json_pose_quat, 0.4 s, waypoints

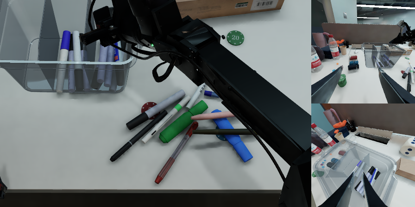R 494 92 188, 59 60 -54, 60 -78 -20, 23. L 250 300 178, 100 -1 -1, -1 -100 0, 88. Camera 0 1 847, 44 -1 -90, 2 -100 2
{"right": {"position": [0.494, 0.092, 0.188], "rotation": [0.237, -0.845, -0.237, -0.417], "gripper": 0.023}, "left": {"position": [0.250, 0.300, 0.178], "rotation": [0.004, 0.711, -0.003, 0.703], "gripper": 0.088}}

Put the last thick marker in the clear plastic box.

{"right": {"position": [0.452, 0.024, 0.190], "rotation": [0.217, -0.773, -0.484, -0.347], "gripper": 0.022}, "left": {"rotation": [0.004, 0.711, -0.004, 0.703]}}
